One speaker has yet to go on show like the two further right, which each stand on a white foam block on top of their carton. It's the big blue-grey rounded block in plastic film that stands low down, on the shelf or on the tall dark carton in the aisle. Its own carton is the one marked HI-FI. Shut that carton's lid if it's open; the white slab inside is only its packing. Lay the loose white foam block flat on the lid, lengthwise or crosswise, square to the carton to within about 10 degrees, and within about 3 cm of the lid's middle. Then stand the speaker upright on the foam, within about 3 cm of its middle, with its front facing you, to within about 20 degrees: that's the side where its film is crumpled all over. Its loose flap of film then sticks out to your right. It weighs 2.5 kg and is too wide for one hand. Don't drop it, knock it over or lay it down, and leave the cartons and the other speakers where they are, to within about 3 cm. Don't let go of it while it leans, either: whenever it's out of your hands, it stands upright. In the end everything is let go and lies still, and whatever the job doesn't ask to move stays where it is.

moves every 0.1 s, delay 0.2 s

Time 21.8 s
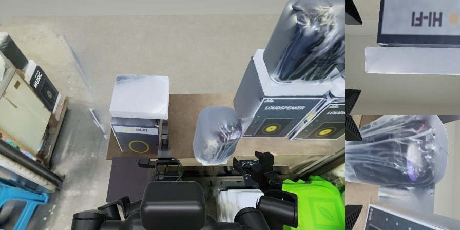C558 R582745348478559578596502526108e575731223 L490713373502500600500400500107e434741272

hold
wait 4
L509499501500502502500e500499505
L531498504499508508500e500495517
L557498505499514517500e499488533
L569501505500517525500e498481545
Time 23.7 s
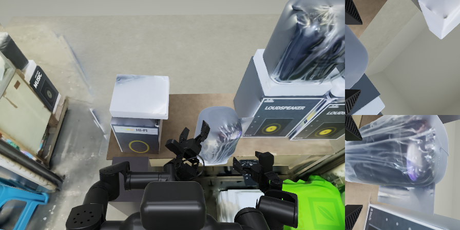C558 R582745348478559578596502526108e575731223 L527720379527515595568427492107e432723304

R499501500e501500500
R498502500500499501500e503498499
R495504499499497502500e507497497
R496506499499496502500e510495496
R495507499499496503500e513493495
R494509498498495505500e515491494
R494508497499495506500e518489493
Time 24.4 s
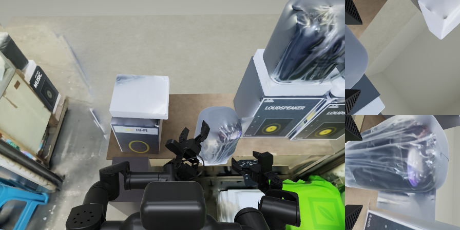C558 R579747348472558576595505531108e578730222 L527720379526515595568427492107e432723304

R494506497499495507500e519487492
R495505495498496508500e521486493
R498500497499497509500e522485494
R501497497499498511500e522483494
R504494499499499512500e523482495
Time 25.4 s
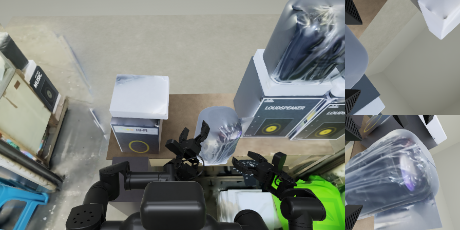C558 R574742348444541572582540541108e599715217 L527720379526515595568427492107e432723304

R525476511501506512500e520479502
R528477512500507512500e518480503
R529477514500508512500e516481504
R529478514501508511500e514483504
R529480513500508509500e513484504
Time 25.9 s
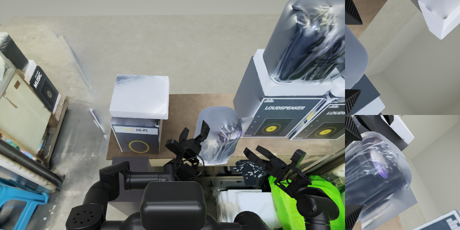C558 R585728353444526578573559533108e608705218 L527720379526515595568427492107e432723304

R527482512500508508500e511486504
R524484511500507507500e509488504
R520489509500505506500e508490504
R515491507500504504500e506493503
R509495504500502502500e503496502
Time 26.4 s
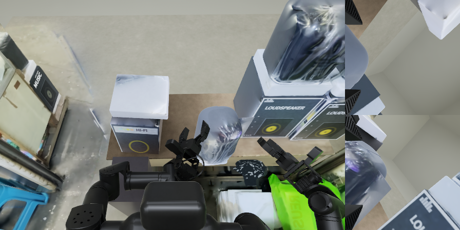C558 R597718360451516585566571525108e614698220 L527720379526515595568427492107e432723304

R505498501e501498501
R502500500
R501500500
hold
hold
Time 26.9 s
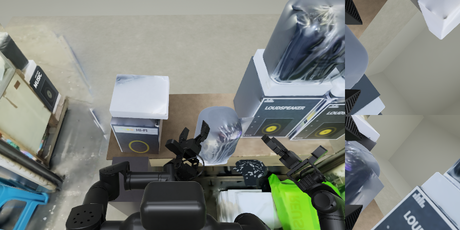C558 R601716361452515587565573523108e616697222 L527720379526515595568427492107e432723304

R492503512
R484506524
R477506529
R477506530
R481505524
R481505523
R480506527
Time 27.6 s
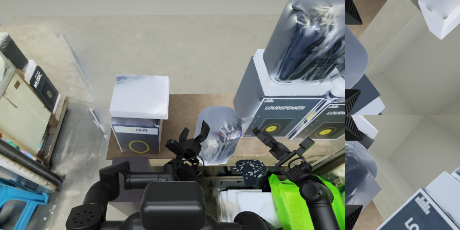C558 R593719373453515587565573523108e618698230 L527720379526515595568427492107e432723304

R482505523
R480506522 L510506505497503500500
R477508524 L520512509495505500500
R481505517 L516505508497503500500
R484505510 L515504507498502500500
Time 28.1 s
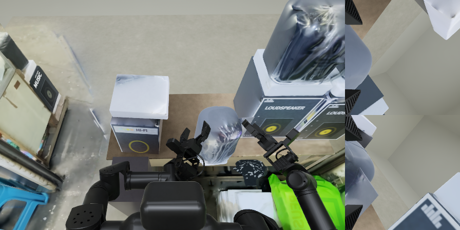C558 R584723384453515587565573523108e620700241 L529723380529518594568427493107e433723304

R484507509 L519507508498503500500
R488505505 L513504506
R491504501 L508502504
R491505500 L509503503
R487505498500499501500 L511503501
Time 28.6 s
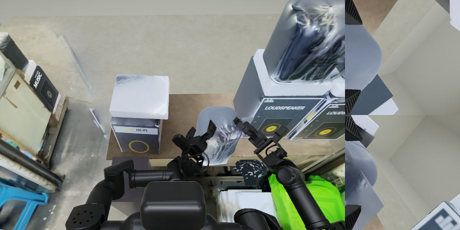C558 R576726389452515587565573523108e620702247 L537727383533522592569428492107e438723305

R487502498 L510502500
R491500499 L507499500
R488500497499497501500 L506498498500502499500
R485500495499496501500 L508497497
R485500495500496501500 L507497497
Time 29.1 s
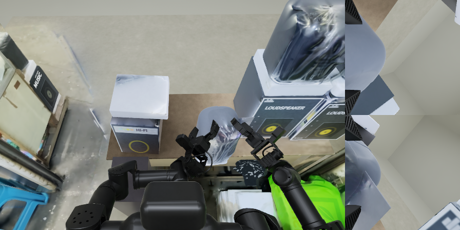C558 R574727389453514587565573523108e619704247 L540728383532521592569428493108e441723304

R483499494500495501500 L509495496501502499500
R481499494500495502500 L510494495501503499500
R480498493500495502500 L512493495501503499500
R480498493500495502500 L512493494501503499500
R478497493500494502500 L513491494502504498500
R475495492501493503500 L515488493502504498500
R475495492501493503500 L515489493502504498500
R476495492500494502500 L515489493502504498500
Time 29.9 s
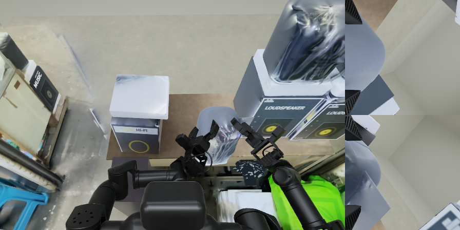C558 R574727389453515587565572523108e619704247 L540728383533521592568427492108e441723304

R476495492500494502500 L515489493502504498500
R476495492500494502500 L515489493502504498500
R476495492501494503500 L515489493502504498500
R476495492501494503500 L515489493502504498500
R476495492501494503500 L515489493502504498500
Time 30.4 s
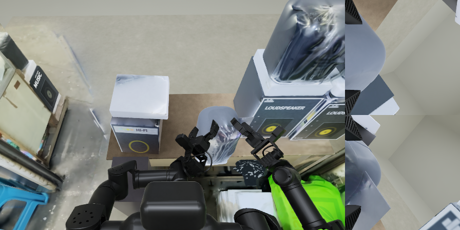C558 R574727389453515587565572523108e619704247 L540728384533521592568427492108e441723304

R476495492500493502500 L515489493502504498500
R476495492500493502500 L515489493502504498500
R476495492500494503500 L515489493502504498500
R476495492501494503500 L515489493502504498500
R476495492501494503500 L515489493502504498500
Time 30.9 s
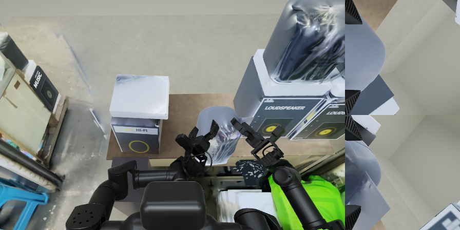C558 R574727389453515587565572523108e619704247 L540728384533521592568427492108e441723304

R476495492501494503500 L515489493502504498500
R476495492500494503500 L515489493502504498500
R476495492500494502500 L515489493502504498500
R476495492501494502500 L515489493502504498500
R474495491501493503500 L516487492502504498500
R472494491501493503500 L518486492503505498500
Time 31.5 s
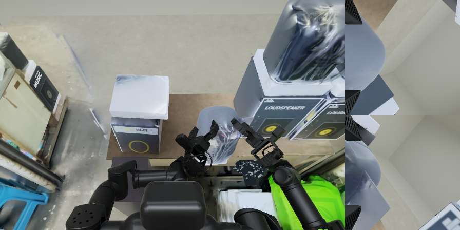C558 R574727389453515587565572523108e619704247 L540728384533521592568427492108e441723304

R472493491501493503500 L518486491503505498500
R470492491501492503500 L519484491503505498500
R468491490501492503500 L521483490503505497500
R469491490501492504500 L521483490503505497500
R469492490501492504500 L521483489503506497500
R469492490501492503500 L521483489503506498500
R469491490501492503500 L521483489503506498500
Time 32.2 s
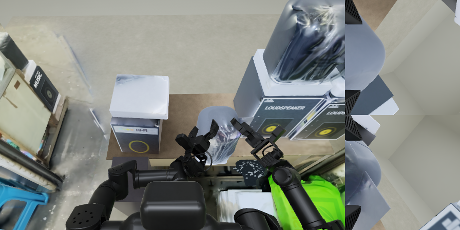C558 R574727389453515587565572523108e619704247 L540728384532521592568427493108e441723305

R469491490501492504500 L521483489503506497500
R469492490501492504500 L521483488503506497500
R469492490501492503500 L521483488503506497500
R469491490501492503500 L521483488503506497500
R469491490501492504500 L521483488503506497500
R467492490501491504500 L522482488503506497500
R466491489501491504500 L523482487503506497500
R464490488502490504500 L524480486504507497500
R462489488502490504500 L526478486504507497500
R462485488502490504500 L526474486505507496500
R462481489502490504500 L526471486505507496500
R462480489503490504500 L527469486505507496500
R460477489503490504500 L525466486505508496500
